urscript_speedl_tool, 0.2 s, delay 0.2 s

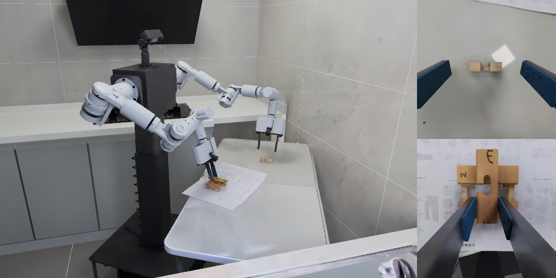R 24 721 1434, 29 94 -18, -52 0 -85, 27. L 343 690 1727, -13 94 -31, -93 -1 37, 91. Camera 778, 0 34 94, 100 0 0

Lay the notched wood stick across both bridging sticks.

speedl(in_tool([-0.001, 0.001, -0.002, 0.00, 0.00, 0.00]), a=5) # right
rq_move(215) # right
speedl(in_tool([0.000, 0.000, 0.000, 0.00, 0.00, 0.00]), a=5) # left
rq_move(10) # left
